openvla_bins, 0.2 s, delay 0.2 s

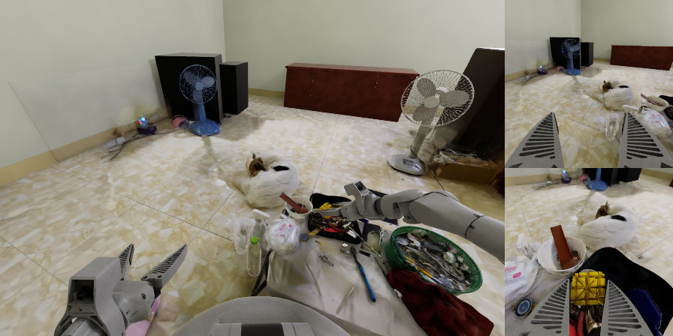R 326 177 873, -36 22 91, 86 -30 41, 62. L -226 195 487, 2 -23 97, 100 0 -2, 119. Base. Camera 711, 0 -84 -55

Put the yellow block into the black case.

137 117 143 127 151 138 100 128 128 128 128 128 128 252 128 128 128
